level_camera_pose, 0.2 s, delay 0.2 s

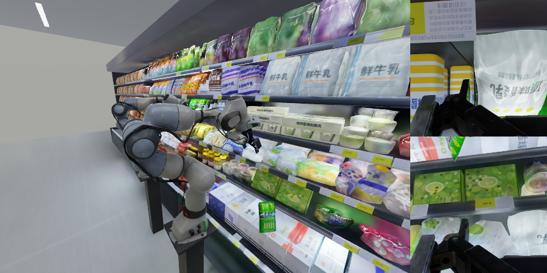R 273 322 830, 39 88 25, -56 1 83, 88. L -101 190 1544, 71 47 53, -60 0 80, 88. Camera 993, 0 27 96, 100 0 0
R568580458539588525444501583088 L475547636571547553440500580088

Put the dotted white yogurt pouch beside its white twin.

L479550640569547555438500578088
